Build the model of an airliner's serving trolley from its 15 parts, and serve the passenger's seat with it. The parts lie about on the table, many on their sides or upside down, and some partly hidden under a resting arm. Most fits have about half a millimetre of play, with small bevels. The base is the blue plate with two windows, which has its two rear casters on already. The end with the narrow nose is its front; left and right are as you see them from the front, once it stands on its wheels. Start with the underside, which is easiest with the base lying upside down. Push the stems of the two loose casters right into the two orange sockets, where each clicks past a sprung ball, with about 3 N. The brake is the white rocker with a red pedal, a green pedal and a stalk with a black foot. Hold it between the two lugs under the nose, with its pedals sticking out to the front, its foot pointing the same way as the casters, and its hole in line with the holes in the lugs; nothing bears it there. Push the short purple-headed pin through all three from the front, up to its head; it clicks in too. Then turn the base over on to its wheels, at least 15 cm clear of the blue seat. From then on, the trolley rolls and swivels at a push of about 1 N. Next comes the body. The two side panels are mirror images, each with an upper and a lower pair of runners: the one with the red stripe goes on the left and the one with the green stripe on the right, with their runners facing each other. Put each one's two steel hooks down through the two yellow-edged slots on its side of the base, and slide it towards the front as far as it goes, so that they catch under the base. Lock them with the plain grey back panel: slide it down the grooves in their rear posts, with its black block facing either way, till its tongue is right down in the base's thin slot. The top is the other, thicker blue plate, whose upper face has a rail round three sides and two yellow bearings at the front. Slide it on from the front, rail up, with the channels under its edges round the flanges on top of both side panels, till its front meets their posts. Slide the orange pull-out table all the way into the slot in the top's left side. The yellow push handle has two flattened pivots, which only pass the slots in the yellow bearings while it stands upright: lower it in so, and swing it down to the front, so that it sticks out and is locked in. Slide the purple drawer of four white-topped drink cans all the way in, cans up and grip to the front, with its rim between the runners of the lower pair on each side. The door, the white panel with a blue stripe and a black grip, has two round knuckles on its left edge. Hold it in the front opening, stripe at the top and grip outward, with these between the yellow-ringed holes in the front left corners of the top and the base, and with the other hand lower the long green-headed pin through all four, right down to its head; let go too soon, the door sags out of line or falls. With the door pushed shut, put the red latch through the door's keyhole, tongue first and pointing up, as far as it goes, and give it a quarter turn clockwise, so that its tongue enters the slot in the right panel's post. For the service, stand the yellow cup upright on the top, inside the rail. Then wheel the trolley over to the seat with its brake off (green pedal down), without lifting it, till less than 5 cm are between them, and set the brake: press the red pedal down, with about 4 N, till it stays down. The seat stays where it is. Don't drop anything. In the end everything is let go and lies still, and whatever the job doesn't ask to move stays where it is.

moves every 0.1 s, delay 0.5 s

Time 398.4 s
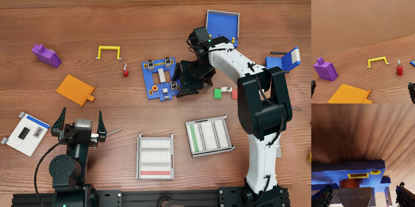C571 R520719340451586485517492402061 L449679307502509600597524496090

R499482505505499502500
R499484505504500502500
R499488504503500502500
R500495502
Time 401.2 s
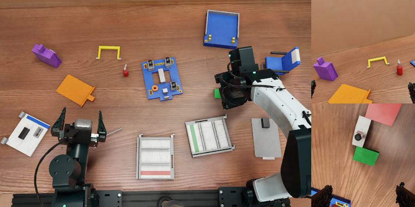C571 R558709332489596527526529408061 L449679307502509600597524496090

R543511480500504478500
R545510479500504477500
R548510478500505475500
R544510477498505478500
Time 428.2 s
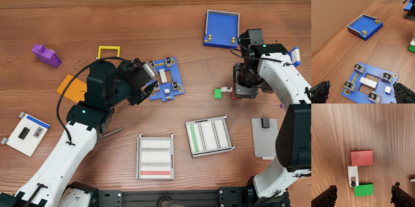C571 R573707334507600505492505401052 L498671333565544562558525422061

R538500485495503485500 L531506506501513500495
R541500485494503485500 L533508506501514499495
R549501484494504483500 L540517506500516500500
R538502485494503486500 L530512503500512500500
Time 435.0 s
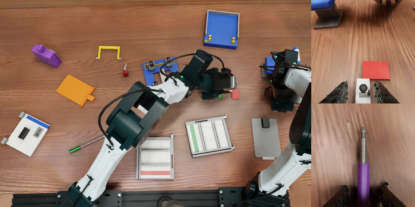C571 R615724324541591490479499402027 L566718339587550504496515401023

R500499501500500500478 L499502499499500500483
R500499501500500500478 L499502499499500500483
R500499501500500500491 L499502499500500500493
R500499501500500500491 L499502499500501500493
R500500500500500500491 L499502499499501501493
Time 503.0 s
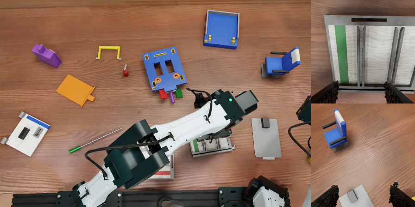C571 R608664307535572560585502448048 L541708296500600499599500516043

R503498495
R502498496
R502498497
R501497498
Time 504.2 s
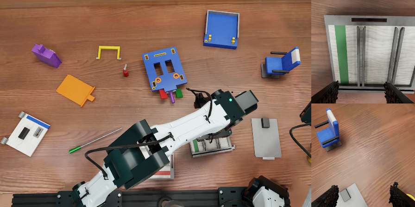C571 R610663305539572558584498446048 L541708296500600499599500516043

L495525500
L493521498
L493518499
L495515500500499501500
L495515500
L494514500
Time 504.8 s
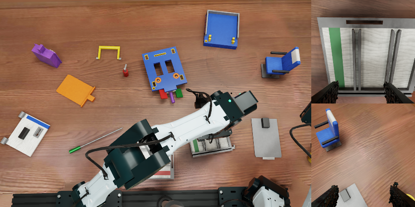C571 R610663305539572558584498446048 L542711296502600500599498516043

L494513500
L495513500
L495513500
L494512500
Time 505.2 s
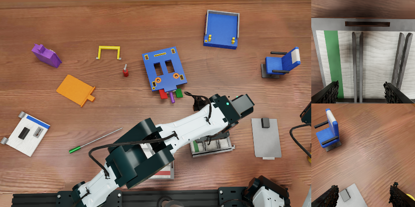C571 R610663305539572558584498446048 L541716296501600499599499516043

L494509500499499502492
L495506500500499501492
L496504500
L495503500
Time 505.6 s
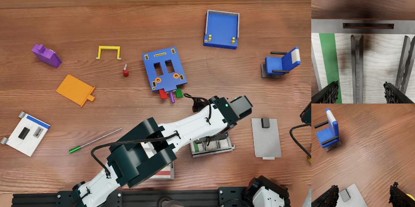C571 R610663305539572558584498446048 L541719296501600499599499516043

L495503500
L495502500
L495502500500500501492
L496502500500500501492
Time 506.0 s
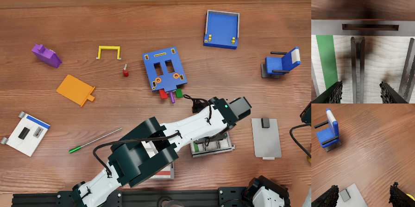C571 R610663305539572558584498446048 L541721296500600499599500517035

L497502501
L499502501
L499502501
L499502501
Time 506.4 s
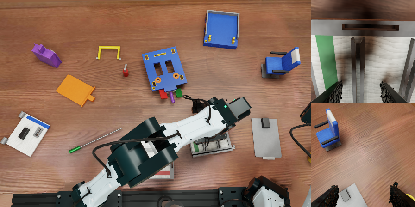C571 R610663305539572558584498446048 L541721296501600499599499517033

L499502501500500500492
L499502501500500500492
L500502501
L500502501
L500502501
L500502500
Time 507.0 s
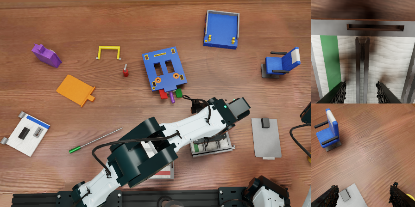C571 R610663305539572558584498446048 L540721296500600499599500517026

L500502500499500500479
L500502500499500500479
L500502500499500500490
L500502500499500500490
L500502500499500500490
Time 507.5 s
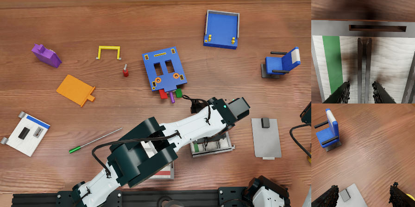C571 R610663305539572558584498446048 L539721296499600499599501517021

L500502500
L500502500
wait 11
L499487500
L498473500
L499464507500505495490
L504458514502510487490
L506456520503515481490
L504453520505519478490
L503456517506521478490
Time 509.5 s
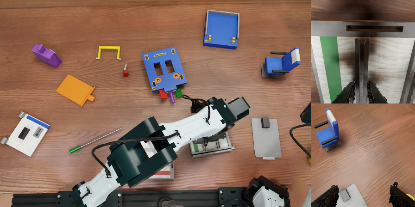C571 R610663305539572558584498446048 L539721296499600498599501517011

L501461514507523479490
L501464512508524479490
L501463512509524479490
L502461513511524480490
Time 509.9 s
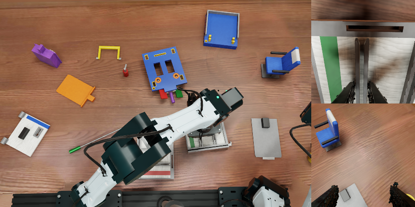C571 R610663305539572558584498446048 L536717300505600496599496511011

L503460513513523480490
L503460512514523480490
L502461511515523480490
L502461511517523481490
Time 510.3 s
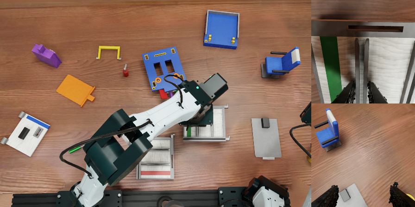C571 R610663305539572558584498446048 L535712307523597497597477493011

L502461511518522482490
L502460510519522482490
L502460511520522483490
L502460510521521483490
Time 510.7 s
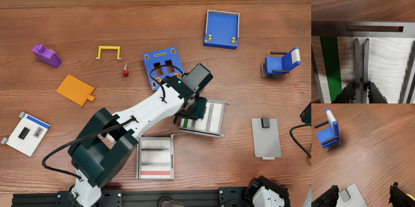C571 R610663305539572558584498446048 L533709313538592500589463473011

L503460510522521484490
L502460509522520485490
L503459509523520485490
L502459509524519485490
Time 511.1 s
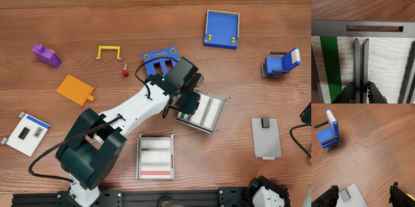C571 R610663305539572558584498446048 L531705318552585505577456453011

L502459508525519486490
L502459507526518487490
L502459507526518488490
L501459507527518488490
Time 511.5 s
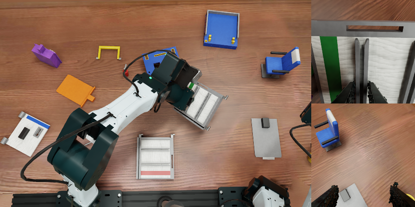C571 R610663305539572558584498446048 L529702324563577510562457434011

L501459508527517489490
R487507503502496500500 L502461505526515490490
R473514506503493500500 L502462504524514491490
R464518507504491500500 L501463503522512492490
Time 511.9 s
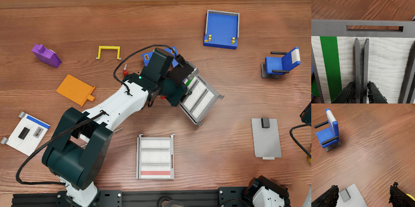C571 R610663305539572558584498446048 L528699329572568515548467419011

R463519507504492501495 L502464503522512492490
R466520506504494501495 L502465502522512493490
R468519506504495501500 L502466502521511493490
R468519505504496501500 L502468502521511494490
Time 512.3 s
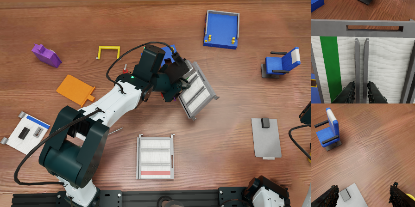C571 R608665305538571559585498448048 L527695334579558519535483408011

R468519505505496501500 L502469502520510494490
R470519505504496501500 L502471502520510495490
R470520505504497502494 L501473502520510495490
R469520505505497502494 L501475502520510495490
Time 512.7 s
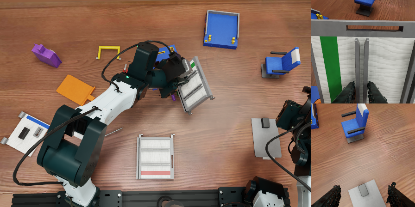C571 R594671307528569567592500461044 L526692337583551522527498404011

R470519505505497502500 L501478501519509496490
R471519504505497502500 L501482501518509497490
R470519505504496502500 L501484501518509497490
R470521504503496502500 L501484502518508497490
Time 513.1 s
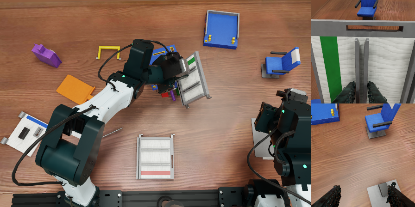C571 R581678310519566572596503472043 L525688340587543525521515403011

R470521505503496503494 L500484502518508498490
R469523505503496503494 L501484502518508498490
R469523504503495502500 L501484502518508498490
R469524503502495502500 L501484503519508498490
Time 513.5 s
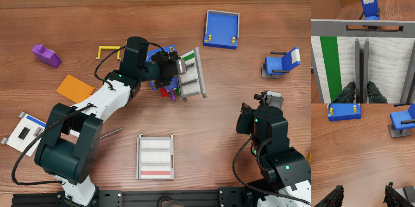C571 R568684312509562578598507483039 L524684343589536527516532407011

R468523503502494503500 L501484503520508498490
R469524503502494503500 L501484503519507498490
R468525502501493502495 L501484503519507499490
R467526501501493502495 L501485504520507499490
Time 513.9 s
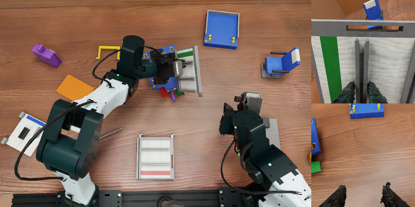C571 R556690314499558581599512493033 L523683346591530529512547412011

R468525501501493502500 L501485504520507499490
R468526501500492503500 L501484505520506499490
R467527501500491503500 L501482505521506499490
R465527499499490503500 L502481506521506499490
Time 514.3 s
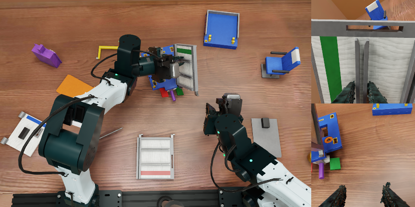C571 R544696316488554583599517504032 L522683348592525529509561421011

R467530503498491502495 L501481507522506499490
R469527510498492502495 L502480508523506499490
R473521513499494502500 L502478509522506499490
R478507511501495502500 L501478511524505499490
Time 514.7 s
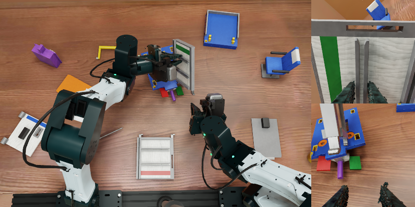C571 R532702319477549584597521514029 L521683351593520529506573432011

R485499506501497502500 L500477512527505499490
R490496504501498501500 L500478514529505500490
R491495504 L500478514530505500490
R491495504 L500478513531505501490
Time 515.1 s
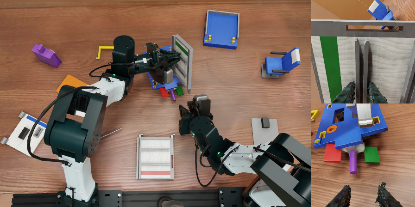C571 R524712321470550581595524521025 L520684353595515529503584445011

R491496503 L500479513530505501490
R494497503 L502479509523504501490
R496500500 L503482505517503500490
R497501499 L504484503513503499490
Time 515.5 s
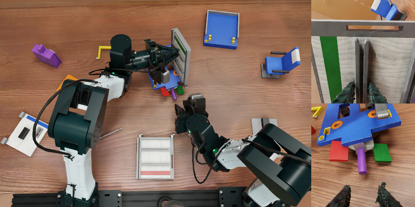C571 R521714322467550580594525523025 L518684356595509529502594465011

R498501499 L504486504511503499490
L504488504510502499490
L503487505510502499490
L503486505510502499490
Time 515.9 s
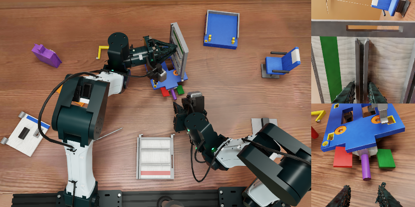C571 R520712324467549581594526523025 L517684360596504527499599486011

L503485505508501499490
L503484504506501499490
L503484504505501499490
L503483504505501499490
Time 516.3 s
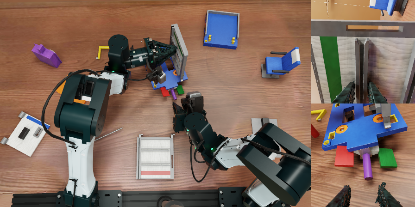C571 R519713323466549580594526523025 L517686360596503526499600492011

L503483504505501499490
L503483504505501499490
L503485503504501499490
L502489501503500500490
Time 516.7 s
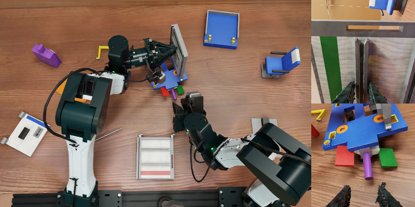C571 R519713323466549580594526524025 L517687360597502526499600496011

L502492500
L502493500
L502492500
L501492499
L501493499
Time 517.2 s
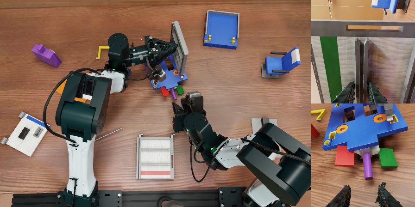C571 R519713323466549580594526524025 L517685361597501525500600498011

L501493499
L500493500
L500494500
L500496500
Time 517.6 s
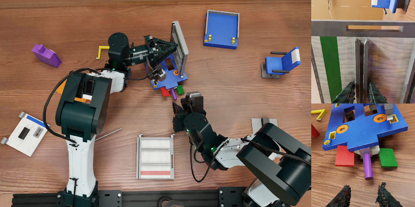C571 R519713323466549580594526524025 L517685361597501525499600499011

hold
hold
hold
R498504510500497500500 L500501501
R497508518500495500500 L500502502500498499490
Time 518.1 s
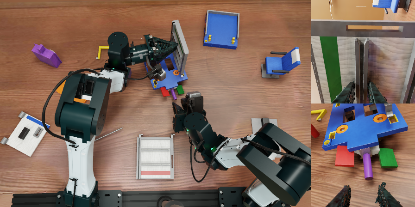C571 R519713323466549580594526524025 L517683361597501525499600500011

R496509522500493501500 L500502503
R498505516500495501500 L500503503500497500490
R496504512500495501500 L499505504499497500490
R496503511501496501500 L499505504499496500490
R498504513501497501500 L499505503498496500490
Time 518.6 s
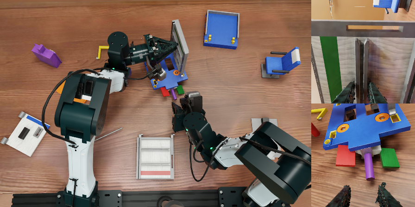C571 R518714325465549580594525525025 L517683361597500525500600500011

R499503511 L499506503499497500490
R500501508 L500506501
R500500508 L500506501499497500490
R500501509 L500507502499497500490
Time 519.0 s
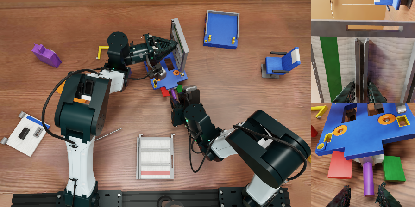C571 R517716330462550578592525529025 L517682362596500527500600501011

R500502511 L500508502498496500490
R501502510 L500508501498497499490
R502500508 L500508500
R503499506 L501509498
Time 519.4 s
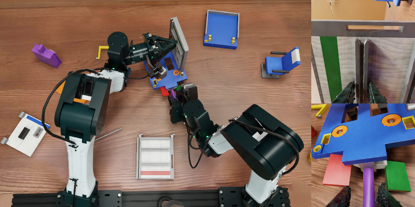C571 R515718332460550577592525531025 L517682363595500530500600501011

R504497505 L501511498496499500490
R504497505 L501511497497499500490
R504497505 L501511497497500500490
R504497505 L501510498497500500490
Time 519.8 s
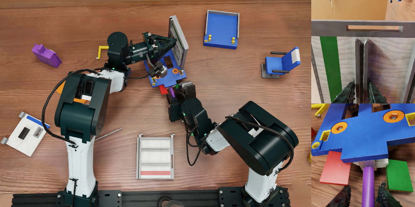C571 R514719334460550577591525532025 L516682364595499533500600503011

R503497504 L501508499
R501498502 L500508499
L500508500
L500507500
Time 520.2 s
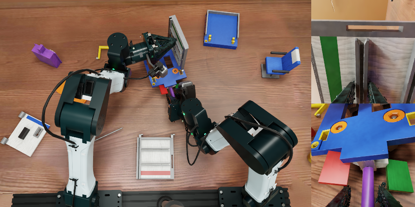C571 R514719334460550577591525532025 L516682364594499534501600502011

L500506500
L500506500
L500504500
L500503500
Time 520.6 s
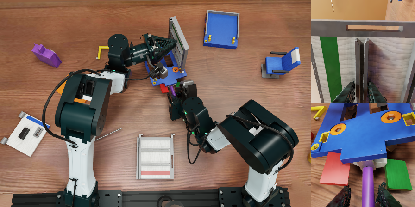C571 R515719335460549577591526531025 L517683364594499534501600501011

hold
R500500500500499500476
R500500500500499500476
R500501500499499500490
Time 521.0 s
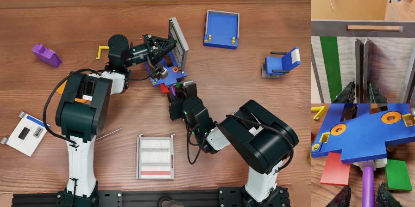C571 R515719335460549577591526531025 L517684364594499534501600501011

R499500499500499500490
R499500500500500500490
hold
hold
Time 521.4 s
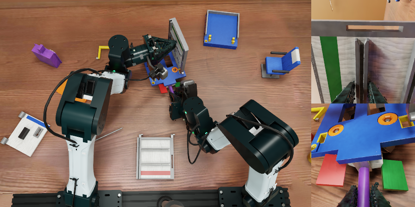C571 R515718335460549577591526531011 L517684364594499534501600500011

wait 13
R501500497 L500501500
R501500494 L500503499500501501490
R503500493 L500504500
R504501491 L499505500
R505501489 L499505500
R506501486 L499505500
R506501488 L499502500
R505501489
R505500491
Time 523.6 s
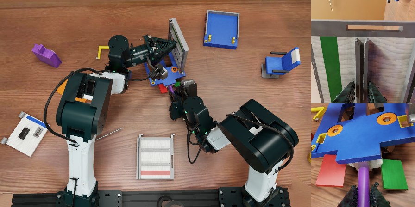C571 R515719335459549577591526531011 L517685364594500534500600500011

R505500491
R505500491
R505500491
R503500493
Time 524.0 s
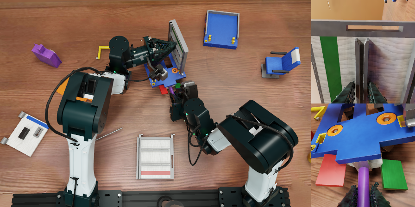C571 R515719334459548578591526532011 L517687364594500534500600499011

R502500495
R501500498
hold
hold
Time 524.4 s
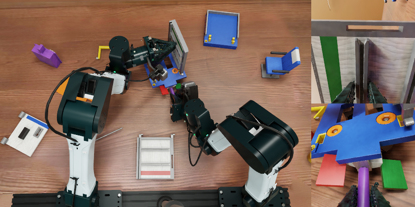C571 R516719333460548578591526531011 L517687364594500534500600499011

hold
L499500501
L498500502501498500490
L499500502
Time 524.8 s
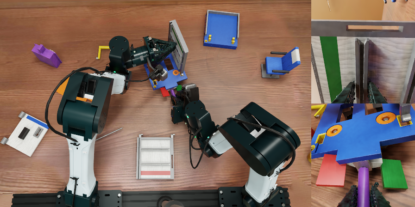C571 R516719332460549578591526531011 L517687364594500533500600500011

L499501502
L499502502
L499502501
L499501501
L499502501
L499502501
